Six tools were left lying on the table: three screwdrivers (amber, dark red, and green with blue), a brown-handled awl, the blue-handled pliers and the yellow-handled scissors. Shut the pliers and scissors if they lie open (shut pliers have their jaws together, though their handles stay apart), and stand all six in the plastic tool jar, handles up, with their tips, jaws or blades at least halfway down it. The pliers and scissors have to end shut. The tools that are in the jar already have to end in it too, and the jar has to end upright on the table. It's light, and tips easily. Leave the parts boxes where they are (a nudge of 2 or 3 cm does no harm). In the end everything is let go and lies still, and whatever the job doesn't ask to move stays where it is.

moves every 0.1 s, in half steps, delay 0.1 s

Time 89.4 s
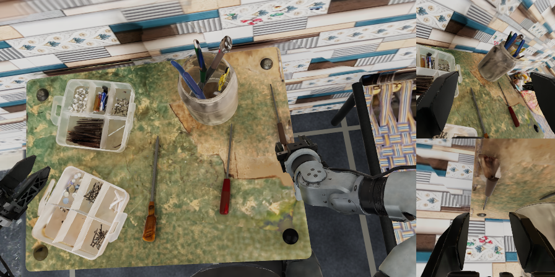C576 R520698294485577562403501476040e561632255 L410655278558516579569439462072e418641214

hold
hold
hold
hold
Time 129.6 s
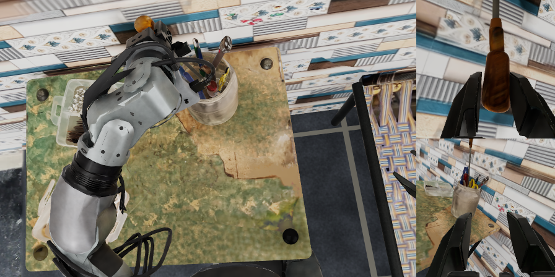C576 R560653274422496563561472574035e574660203 L467627321482559579410523463025e448617251

L514564512495502509490
L514564512495500509490
L512564512495500509490
L514562512495500509490
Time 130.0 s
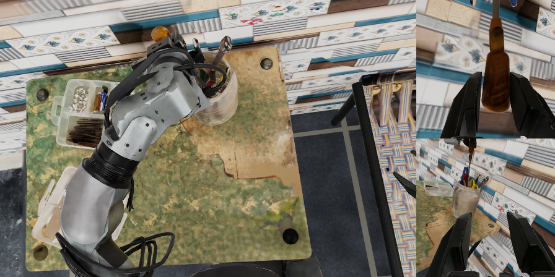C576 R560653274422496563561472574035e574660203 L470638323480561576409517462025e450622254

L508558511495500509490
L509550509495500507490
L505540509497500506490
L499524508
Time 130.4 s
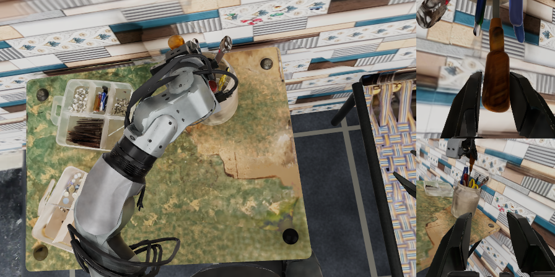C576 R560653274422496563561472574035e574660203 L473648324479564574408512463025e452626256

L497520506499498504490
L497520506497498506490
L499522504497498506490
L497518504
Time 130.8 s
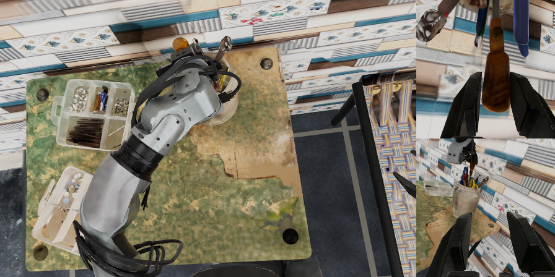C576 R560653274422496563561472574035e574660203 L474652325478564574408511463025e453627257

L495518503
L495514503499500504490
L497514504
L497514504
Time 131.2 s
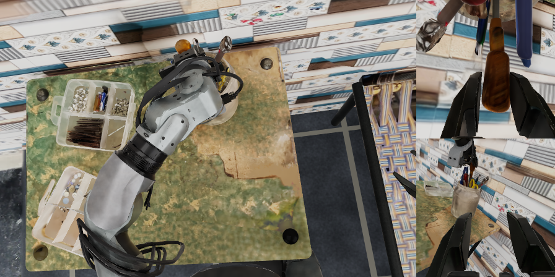C576 R560653274422496563561472574035e574660203 L474654326478564573408510463025e454628257

L498514502497498504490
L496508501
L494504501
L492502501
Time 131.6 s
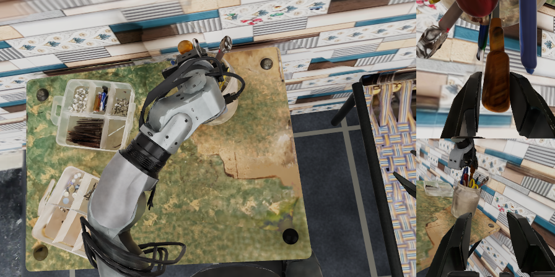C576 R560653274422496563561472574035e574660203 L475656326477565573408509463025e455629257

L494502499
L496502499
L496502499
hold
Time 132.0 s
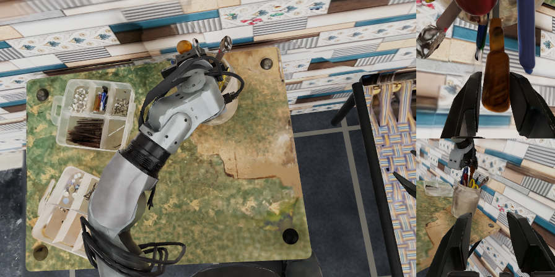C576 R560653274422496563561472574035e574660203 L475656326477565572408509463025e455629257

hold
hold
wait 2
L500500500500500500518
L500500500500500500518
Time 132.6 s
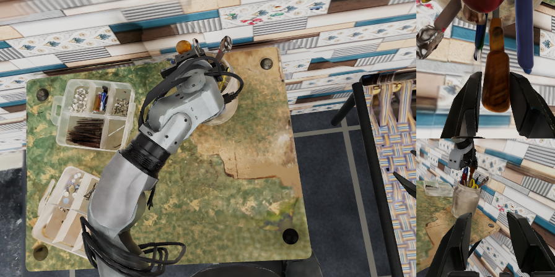C576 R560653274422496563561472574035e574660203 L474656326476565572408508463026e455629257

L500500500500500500515
hold
hold
hold
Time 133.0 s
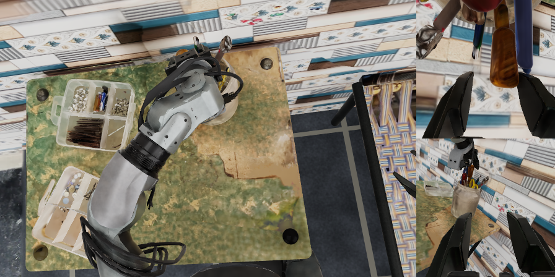C576 R560653274422496563561472574035e574660203 L474656326476565572408508462042e455629257

hold
L504478488
L507456477
L524442461501512496500
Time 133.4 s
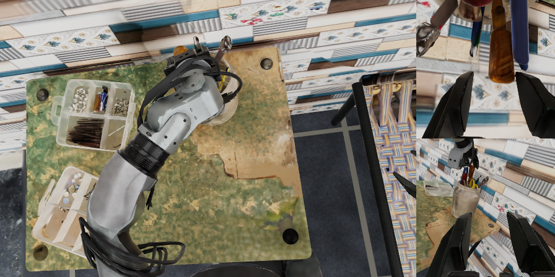C576 R560653274422496563561472574035e574660203 L473654325475564572408507461042e454628257

L539446451499522494500
L543466438493534489500
L544482432492538489500
L535494442491532491500
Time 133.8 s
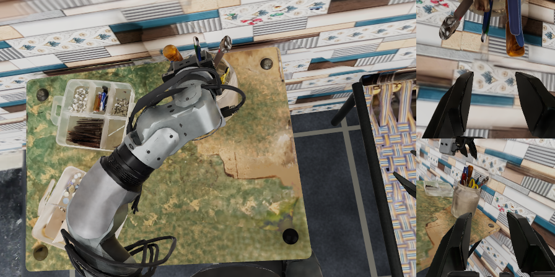C576 R560653274422496563561472574035e574660203 L477646317486565574404510472042e449624254

L531500450491526493500
L520498456491520493500
L516496460493516493500
L515498466493514495500e484486484
